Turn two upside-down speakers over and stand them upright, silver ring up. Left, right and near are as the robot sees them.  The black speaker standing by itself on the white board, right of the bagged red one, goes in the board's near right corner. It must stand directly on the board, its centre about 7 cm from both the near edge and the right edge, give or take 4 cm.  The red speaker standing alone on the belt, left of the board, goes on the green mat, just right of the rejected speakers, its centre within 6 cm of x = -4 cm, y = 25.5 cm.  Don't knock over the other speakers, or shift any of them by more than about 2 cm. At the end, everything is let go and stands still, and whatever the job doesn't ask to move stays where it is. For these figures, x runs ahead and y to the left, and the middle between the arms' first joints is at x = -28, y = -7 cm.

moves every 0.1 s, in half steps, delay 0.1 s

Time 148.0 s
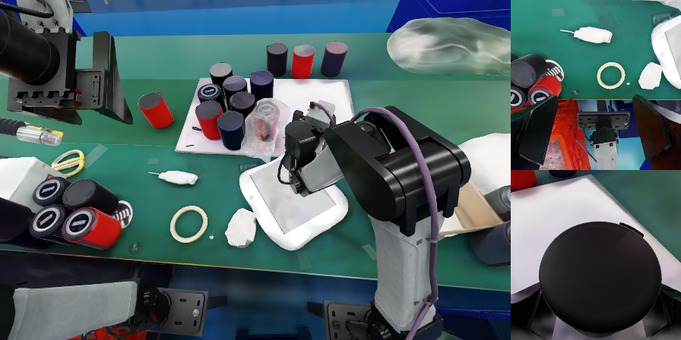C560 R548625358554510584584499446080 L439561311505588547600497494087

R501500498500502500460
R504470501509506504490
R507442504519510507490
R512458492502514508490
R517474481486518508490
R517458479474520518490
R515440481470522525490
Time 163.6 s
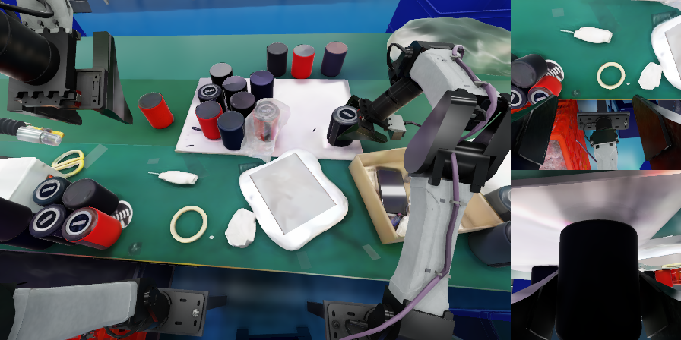C560 R560624355454589503485495401081 L439561311505588547600497494087

R488482510507500509490
R491488507505500505490
R495492504
R497494503
R498494499
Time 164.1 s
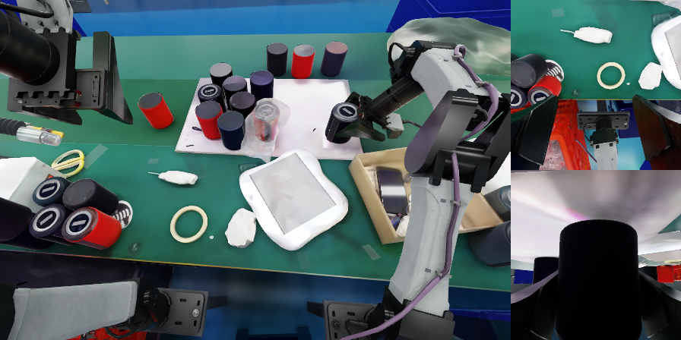C560 R559623357451587506485498401081 L439561311505588547600497494087

R497494497
R499496496
R499496496
R499494498
R500492500
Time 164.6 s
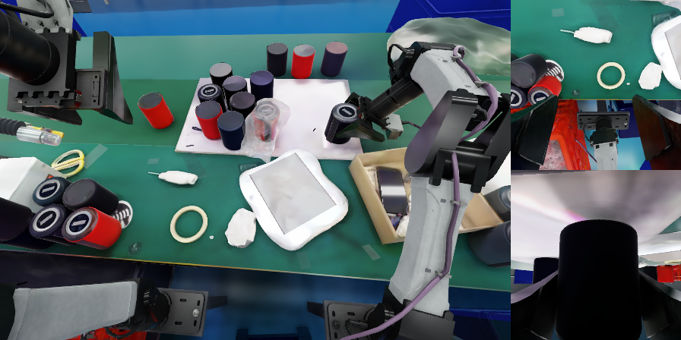C560 R559623356450587505485498401081 L439561311505588547600497494087

R500490500
R502490499
R502496508504500499490
R504500513508500498490
R504502513508500498490
R502506508
R500510500500500500490
R499510496
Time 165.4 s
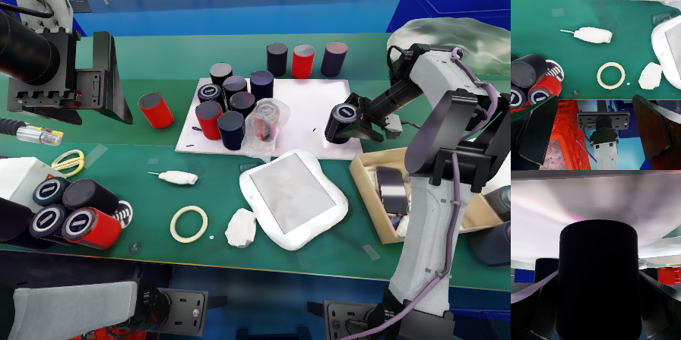C560 R559625357451587506485499401081 L439561311505588547600497494087

R499508496498500501490
R499508496
hold
hold
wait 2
R500502500500500500514
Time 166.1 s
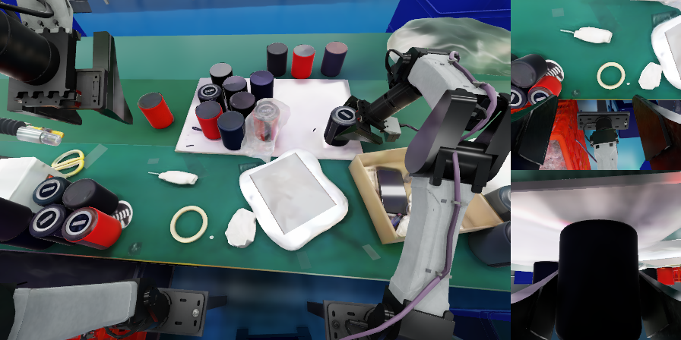C560 R559626356450587505485498401081 L439561311505588547600497494087

R500502500500500500508
R502500499500500500507
R502504499
R503510497
R503512497
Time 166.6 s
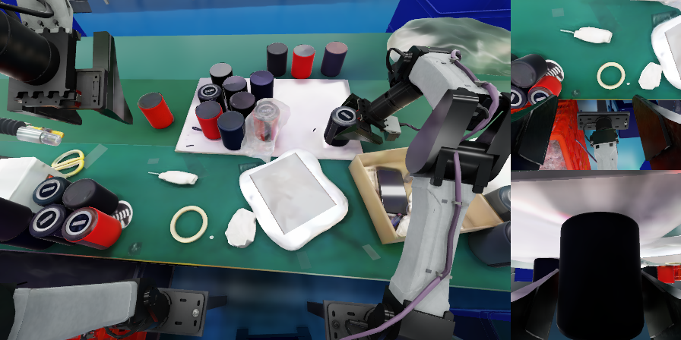C560 R559625357449586506485499401086 L439561311505588547600497494087

R494502493494502500500
R485490490490502501500
R472474489490502501500
R458460491487504499500
R441440492487504499500
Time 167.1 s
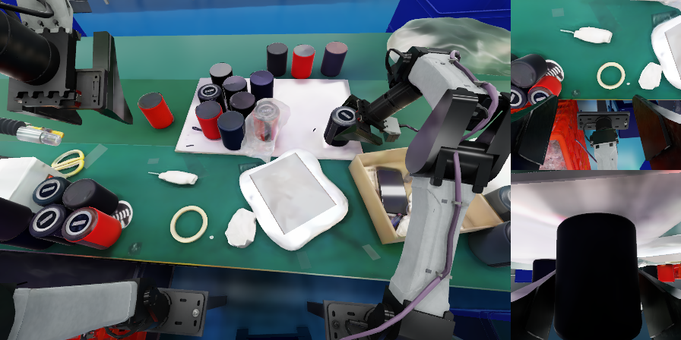C560 R557624356449586504485496401086 L439561311505588547600497494087

R431426493487504499500
R435424498491504492500
R443428504492506486500
R457434504500506479500
R469446501505506474500
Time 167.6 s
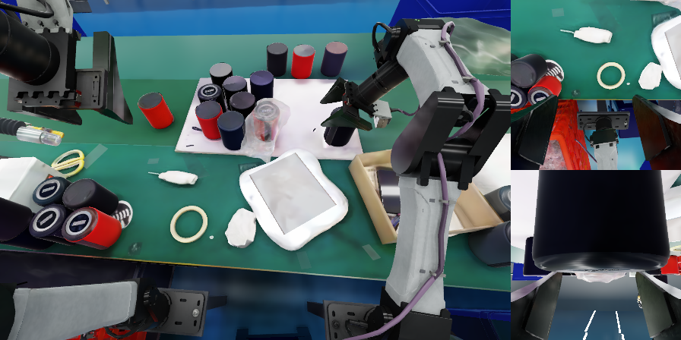C560 R544607360452587509486503401086 L439561311505588547600497494087

R475464449491504476500
R477452411485502477500
R488460429491502482500
R498474470498502484500
R505506496497504488500
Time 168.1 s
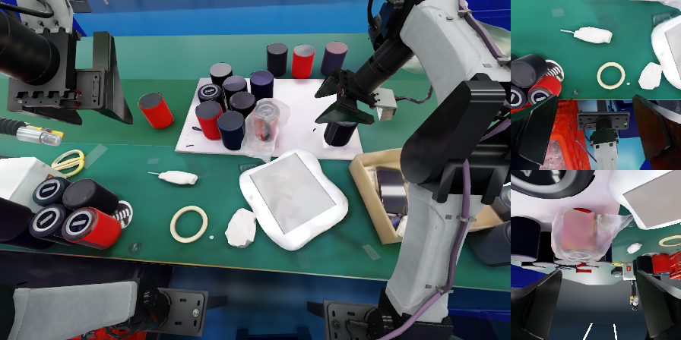C560 R538595348459591507487502401086 L439561311505588547600497494087

R509530502491504490500
R507532502491504490500
R507530502491504490500
R504528501491502492500
R501526502493502496500
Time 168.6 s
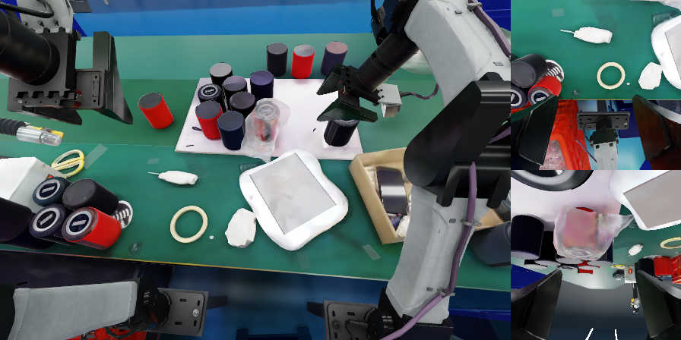C560 R540596348462592507485501401086 L439561311505588547600497494087

R500520500493500498500
R500510500
hold
R499496498
R499494498
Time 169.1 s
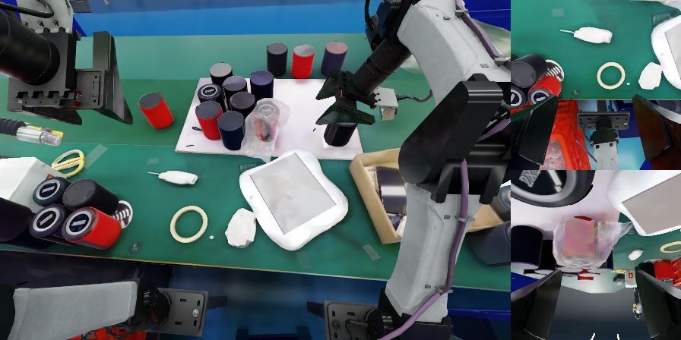C560 R540599349463593504485498401086 L439561311505588547600497494087

R499496498
R499496498
hold
hold
L500488529515500500500
L499474556527502501500
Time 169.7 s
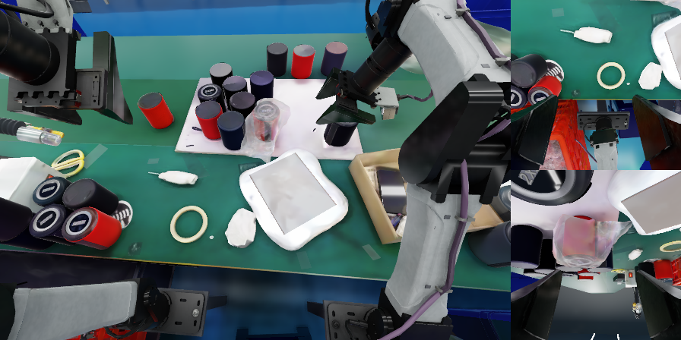C560 R540599348463593504485498401086 L439561311505588547600498494087

L499472563531502499500
L493490577539500499500
L487510585545498498500
L491510569539498497500
L480504570547494497500
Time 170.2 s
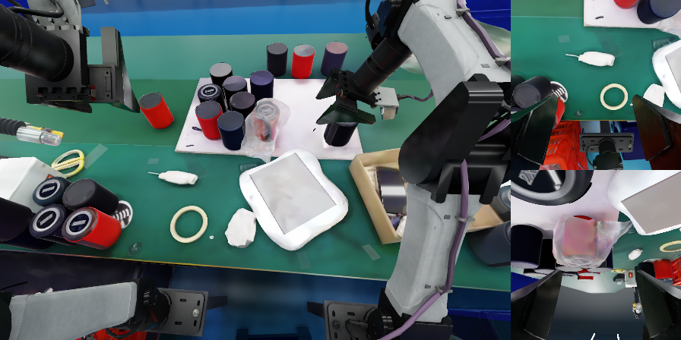C560 R540599348463593504485498401087 L437566322504581559600499494087

L473500574554490499500
L473508566552490500500
L469506575554488501500
L465504583559486504500
L467496574555486503500
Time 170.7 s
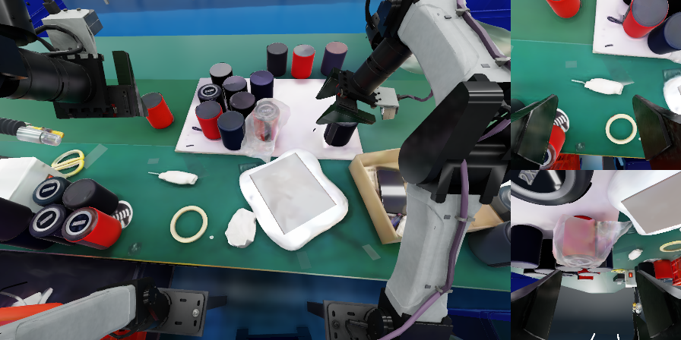C560 R540599348463593504485498401086 L433577331500568574600501500087

L464492577559486504500
L457486583564484507500
L461480569558484506500
L462478571562484507500
L456476579567482508500
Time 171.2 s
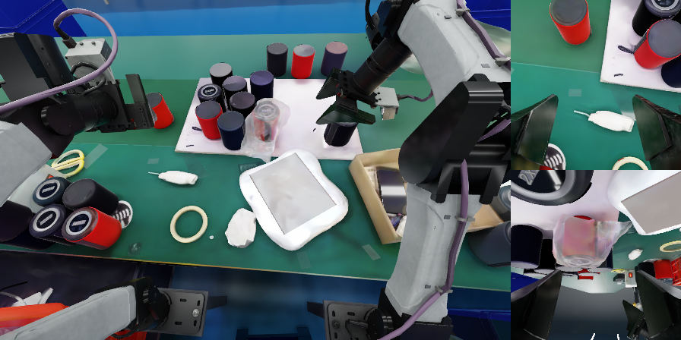C560 R540599348463593504485498401086 L429587341495550587600501505087

L462476563556484507500
L458484566558484506500
L456490571562482507500
L462488555552484506500
L463496552551484504500
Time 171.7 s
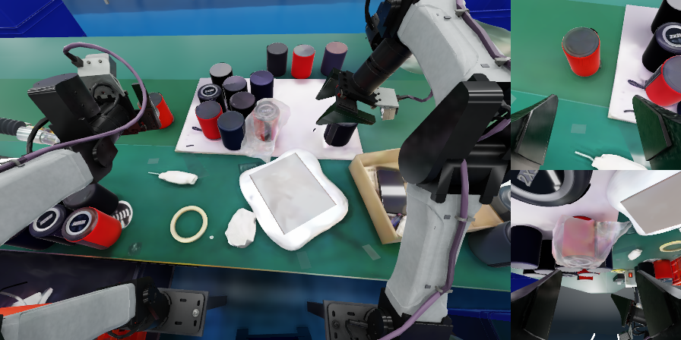C560 R540599348463593503485498401087 L424597351488529595599502512087

L462486555558484506500
L463496552555486505500
L470516540543488504500
L474508534538490504500
L478506531536492502500
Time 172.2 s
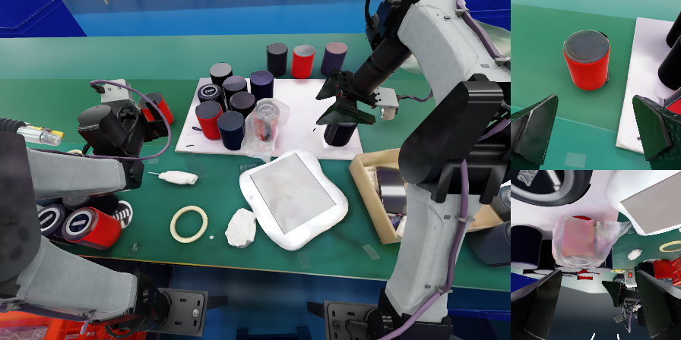C560 R540599348463593503485498401086 L421607359484513598599502516087

L483502521530494502500
L485504513519494501500
L486498508515494500500
L487506506510494497500
L489514505505494496500
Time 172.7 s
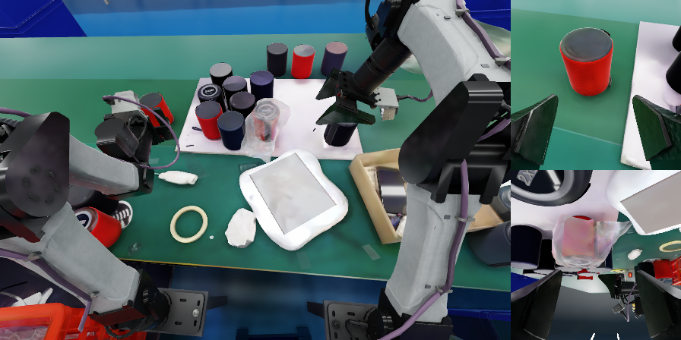C560 R540599348463593503485498401087 L420614362483508598599501516087

L489514505503494497500
L487506506504494499500
L487502506506494498500
L488502508506494498500
L488504508506494498500
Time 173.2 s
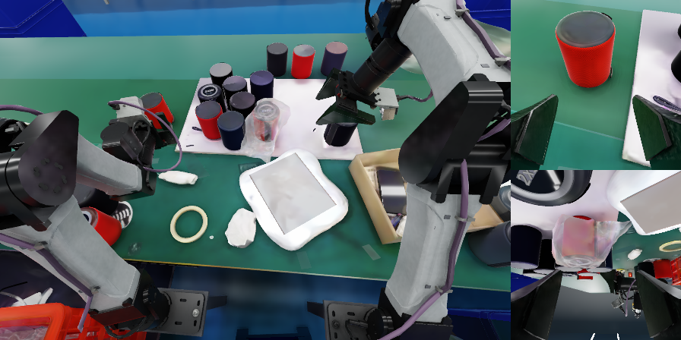C560 R540599348463593503485498401087 L420619361483512598599501517087

L488502510506494498500
L488494510508494500500
L489486512510494499500
L489480512510496499500
L489480512510496499500
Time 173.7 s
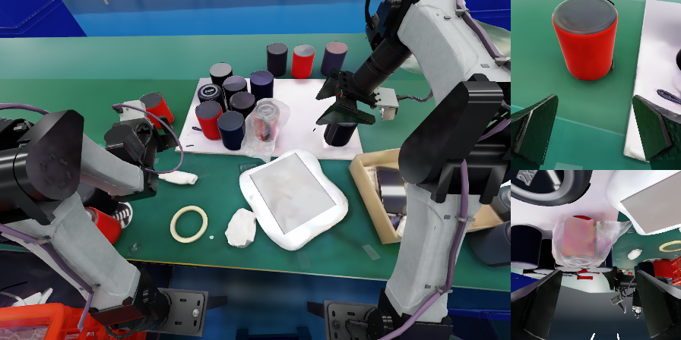C560 R540599348463593503485498401087 L420622361483515597599501517087

L489480512510496499500
L489480512510496499500
L490482509510496499500
L491488505506496500500
L492494502
L494496502
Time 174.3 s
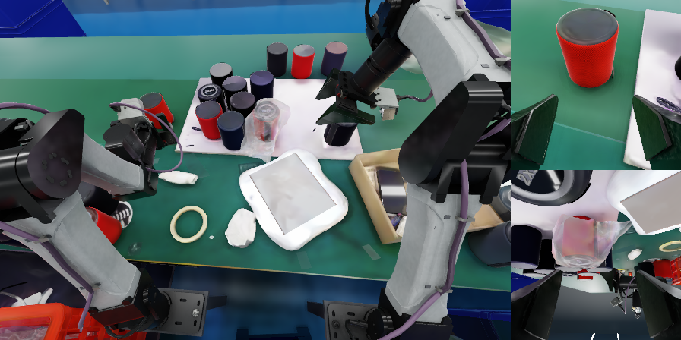C560 R540599348463593503485498401087 L419620362482510598598500518087

hold
hold
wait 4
L495518512493500498500
L491534526487500498500
L483534551487498498500
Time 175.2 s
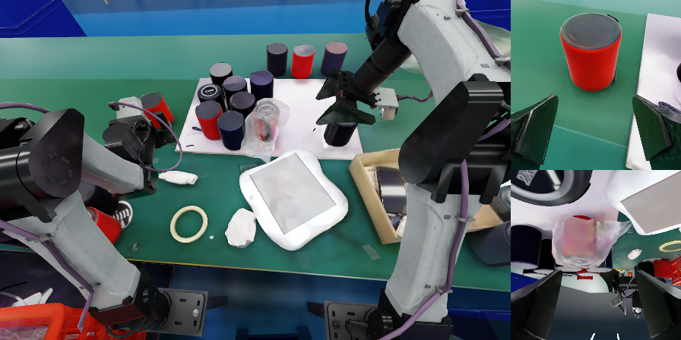C560 R540599348463593503485498401087 L418619365481509598598500519087

L481536564487498498500
L484532554489500497500
L486538552489500497500
L488542545487500498500
L493540541487500498500
